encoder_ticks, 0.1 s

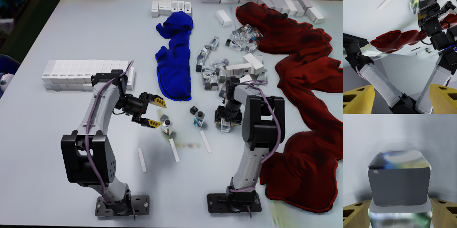R joints -5 115 75 -51 0 6, 351 -236 13, -2 0 -100, -18 -98 0, 58. L joints -2 93 81 -84 60 -59, 264 58 243, -8 -86 -50, 89 -28 35, 56. Camera -109 31 867, 52 -1 -86, -2 -100 0
1994,3357,2896,1472,2048,2116,58,2028,3101,2965,1097,2731,1372,56

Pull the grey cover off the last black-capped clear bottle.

1995,3355,2902,1463,2048,2118,58,2028,3101,2965,1096,2731,1372,57
